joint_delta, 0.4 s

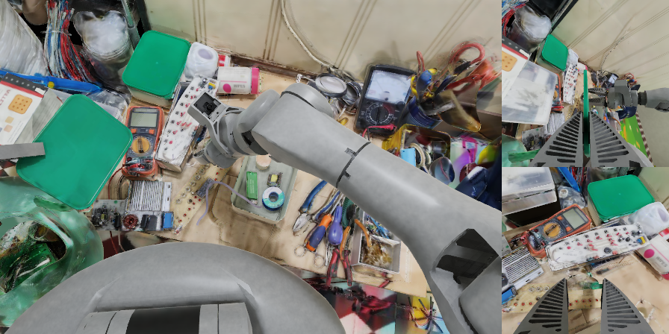R joints -7 -29 -68 -75 40 -50 9, 572 -53 98, 31 29 -90, 76 -65 5, 61. L joints 45 58 8 -85 -75 61 -37, 488 217 291, 34 -77 -53, -23 -62 75, 9. Camera 249 -76 835, 34 -9 -94, -6 -100 7

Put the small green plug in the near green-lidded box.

R529398423425510562528496 L500500500500500500500491
